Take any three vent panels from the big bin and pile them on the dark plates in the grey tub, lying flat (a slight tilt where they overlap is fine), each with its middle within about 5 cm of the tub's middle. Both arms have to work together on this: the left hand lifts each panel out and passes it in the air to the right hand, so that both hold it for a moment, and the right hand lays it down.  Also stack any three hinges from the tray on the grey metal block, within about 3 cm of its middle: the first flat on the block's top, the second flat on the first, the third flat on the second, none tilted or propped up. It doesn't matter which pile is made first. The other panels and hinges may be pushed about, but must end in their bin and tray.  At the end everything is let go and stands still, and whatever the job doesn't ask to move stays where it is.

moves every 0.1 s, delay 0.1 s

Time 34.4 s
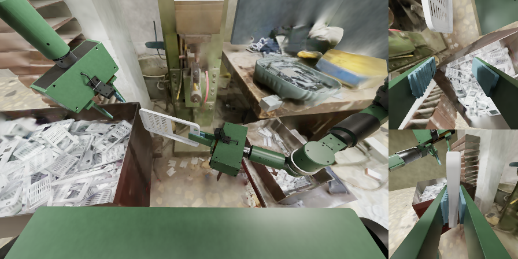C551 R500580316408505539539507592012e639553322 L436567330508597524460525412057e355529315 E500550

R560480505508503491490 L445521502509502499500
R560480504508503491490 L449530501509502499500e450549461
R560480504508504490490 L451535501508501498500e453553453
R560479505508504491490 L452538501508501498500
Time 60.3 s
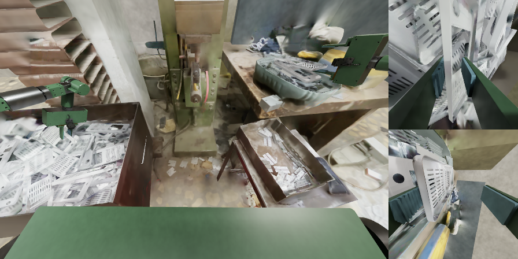C551 R634559400466529589490404527086e677506259 L332636354462581456460443429023e339560307 E500550

R510499476 L498482496500500500478
R510498473 L499477496500501500480
R502498466498499503500 L498472495500501500482
R494499460497498505500 L497469493500500500485
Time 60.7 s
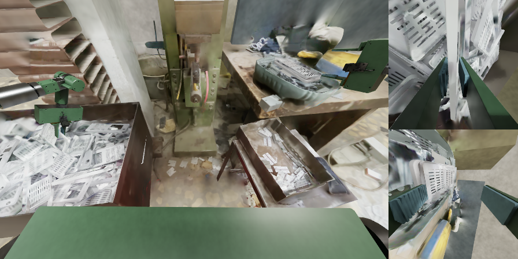C551 R638559389465529589490404528086e679507248 L330629351462581455460441429013e337556305 E500550

R478499456495497508500 L504464491501499499489
R464499454493496511500 L510460490502500499489
R458499454492495512500 L528461492505500497489
R459499455492495512500 L544464492507499496490
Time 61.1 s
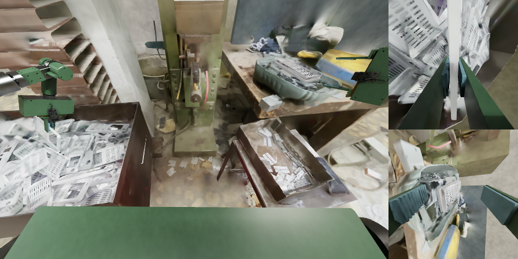C551 R627559371457532584501407536086e679505234 L334614348464582457460444427011e334550302 E500550

R459499455492495511500 L549465493507499495490e499474496
R459499455492495511500 L549465493507499495490e502471498
R459500455492495512500 L549464494507499495490
R459500455492495512500 L550465493507499495490
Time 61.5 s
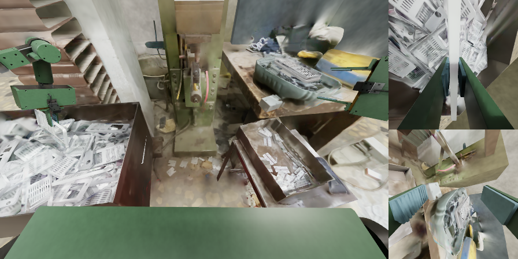C551 R609560352445534577514413548086e677504224 L354600344471589464458455421011e333541300 E500550

R456502458492495512500 L552468493508499496490
R453504461492495513500 L553470493508499496490e510473503
R450507466491495513500 L555475493508499495490e512472504
R448509470491495513500e508509519 L557478492508499495490
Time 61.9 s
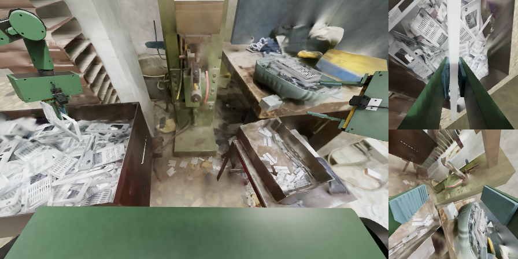C551 R590562334434531568525424559086e678507220 L376587341478594474457467416011e336532302 E500550

R445513476491494513500 L559485492508499494490
R444515481491495514500 L559489492508499494490
R443518484490495514500 L560494491508499495490
R442520487490495513500 L560498491509499495490
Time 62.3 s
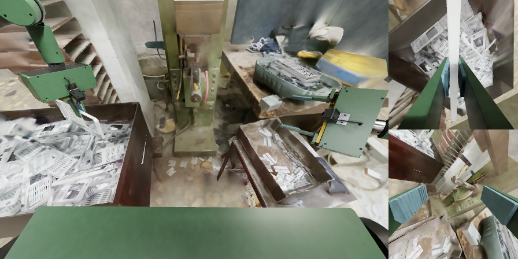C551 R566566325423525559533437570086e683515236 L401581338486598485458481411011e343525305 E500550

R443522489489495513500 L560500491509499495490
R441522489489495514500e494567590 L561500491508499495490
R437523488488494515500e481573597 L561500491508499494490
R433525487488494516500e467579599 L561501492509499494490e531495520
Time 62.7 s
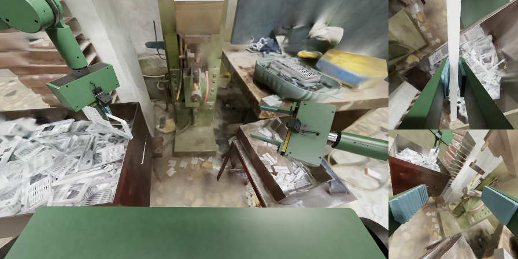C551 R544573321416518551537452579086e683535268 L427581334495600497460496409011e353519311 E500550

R432524485488494516500e454582591 L560501491509499495490e536495521
R437521484489493514500 L561502491508499495490
R441518488491494512500 L550501492507500496490
R441517491491495512500 L540500493506500497490
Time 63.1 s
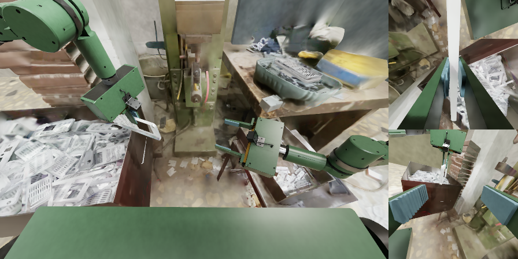C551 R518581316409506541538473588086e666565301 L452582331502599510462510408011e367516318 E500550

R445511498494496508500 L527500496504500498490
R450506506497498504500 L519500497503500498490
R461501508 L509500498
R470500507 L502500500
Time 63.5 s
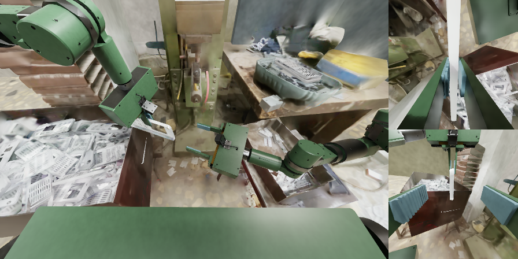C551 R497585318407500538537483591086e645584314 L462582329506599515463516408011e375513320 E500550

R480499506
R486499505
R493500502
hold
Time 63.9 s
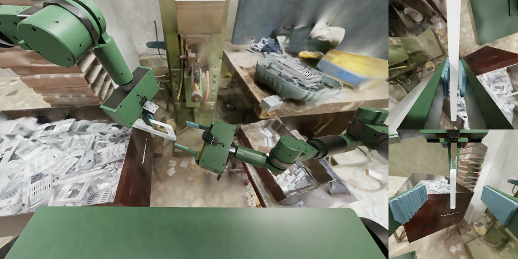C551 R489585320407500537537483591086e636586319 L463582329506599516463517409011e376513321 E500550

hold
hold
R496501501500500500468
R492502503500500500468
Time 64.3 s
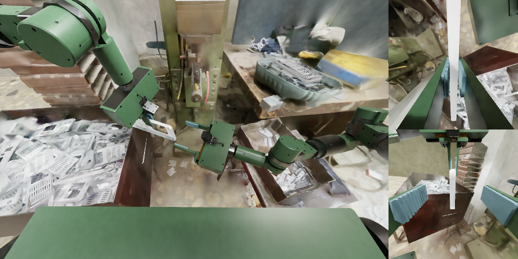C551 R489585320407500537537483591079e635586319 L463582329506599516463517409011e376513321 E500550

R485503505500500500483
R481504507
R479505507
R479505507
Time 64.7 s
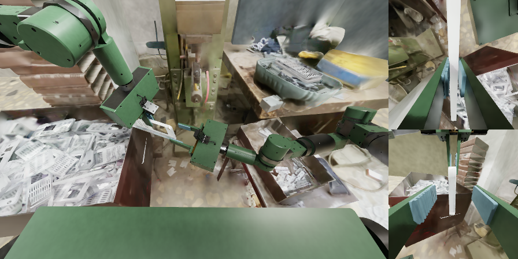C551 R484587322407500538537483591057e630587321 L463582329506599516463517409011e376513321 E500550

R484503505
R488502504
R494501502
R498500500
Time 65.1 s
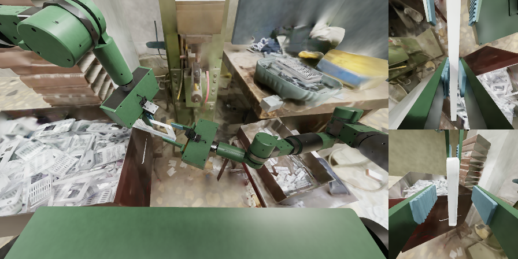C551 R477588325407500538537483591056e624589323 L463582329506599516463517409011e376513321 E500550

hold
hold
R500500500500500500460
R500500500500500500460
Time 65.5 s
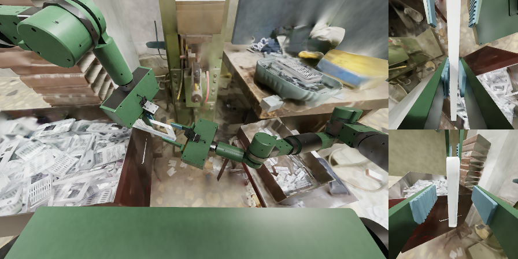C551 R476588325407500538537483591049e623589323 L463582329506599516463517409011e376513321 E500550

R500500500500500500460
R500500500500500500478
R500500500500500500490
R500500500500500500490
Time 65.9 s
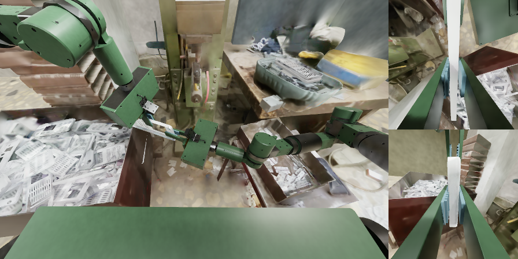C551 R476588325407500538537483591011e623589323 L463582329506599516463517408011e376513321 E500550

R500500500500500500490
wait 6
L500500500500500500540
L500500500500500500540
L500500500500500500533
L500500500500500500513
hold
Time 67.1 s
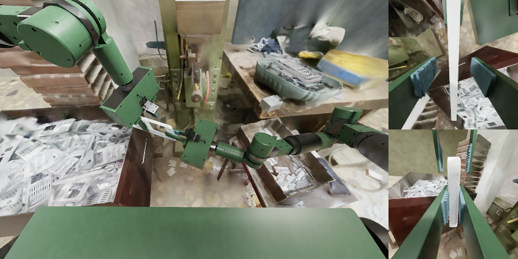C551 R476588325407500538537483591011e623589323 L463582329506599516463517409054e376513321 E500550

hold
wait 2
L500494499
L499488498
R508498496 L499480497
